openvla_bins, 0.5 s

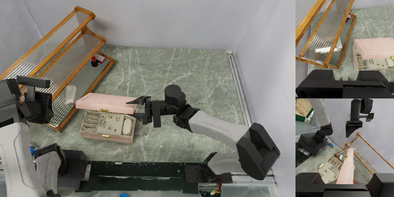R -73 39 819, -99 8 6, -9 -99 -15, 42. L -356 62 743, 8 -13 99, 99 16 -5, 16. Camera 922, 4 -52 -85

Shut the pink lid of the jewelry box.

121 162 140 189 146 101 164 128 128 128 128 128 128 56
